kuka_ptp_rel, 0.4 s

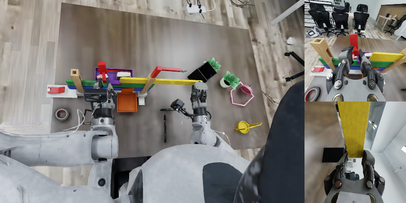R joints 74 54 -119 -120 -165 11 40, 395 -204 187, 100 0 1, -1 0 100, 43. L joints 26 -34 29 -126 -33 55 88, 387 206 219, 100 -1 -4, -1 -99 11, 13. Camera 141 208 875, 24 -26 -94, -6 -96 26

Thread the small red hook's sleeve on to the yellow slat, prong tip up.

R: GRIP(0.0)
L: PTP_REL {A1 17.02, A2 -3.58, A3 -9.15, A4 13.32, A5 23.38, A6 -0.98, A7 -0.08}
L: GRIP(0.0)
